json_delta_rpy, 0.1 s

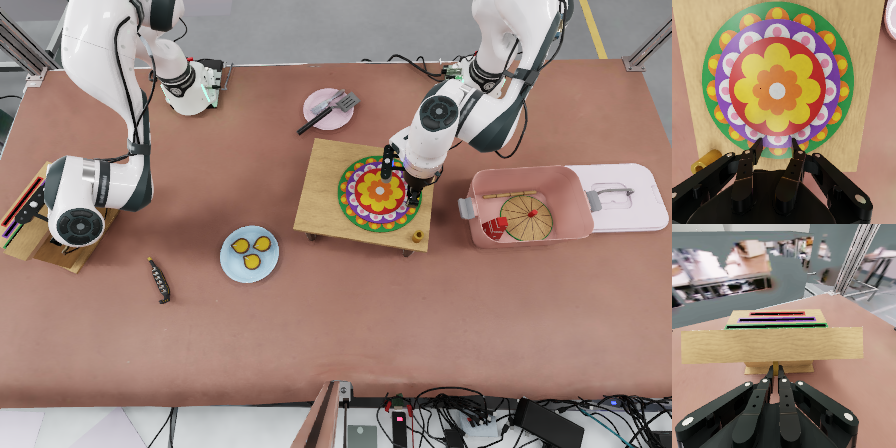R 556 -688 227, -29 -68 -67, -92 39 -1, 9. L 473 224 186, 0 3 -100, -98 18 0, 50. Camera 869 35 1046, -34 -2 -94, 0 100 -2

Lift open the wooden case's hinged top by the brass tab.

{"right": {"grip": 0.00}, "left": {"grip": 0.56}}
